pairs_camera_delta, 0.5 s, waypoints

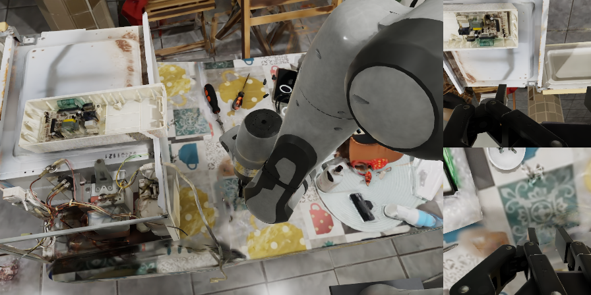R 59 103 888, -6 44 90, -14 89 -44, 28. L -429 -87 386, -6 -4 100, -100 7 -6, 89. Camera 904, 4 -45 -89

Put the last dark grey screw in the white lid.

R: position x=-59 y=+15 z=-8 rotation rx=-1.9 ry=+12.8 rz=+24.1 grip=-1 | L: grip=+1
